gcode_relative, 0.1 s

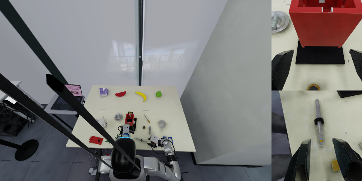R 189 -148 47, 25 78 -57, 95 -31 0, 32. L 292 28 91, 83 -8 -55, -9 -100 1, 81. Camera -76 -66 1005, 67 3 -74, 1 -100 -3

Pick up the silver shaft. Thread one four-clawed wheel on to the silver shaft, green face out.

T1 G91 G1 X0.0 Y0.0 Z0.0 A0.0 B0.0 C0.0 S31.4
T2 G91 G1 X-0.3 Y0.5 Z-0.2 A0.0 B0.0 C0.0 S81.8
